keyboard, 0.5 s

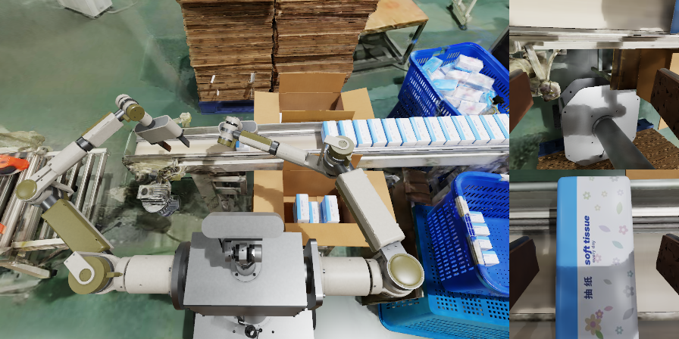R -74 1012 802, 5 86 50, 100 -5 -1, 84. L -335 945 687, 33 94 10, 94 -33 -1, 83. Camera 1091, -2 86 52, 100 2 0

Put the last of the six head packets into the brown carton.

R> d1 f29
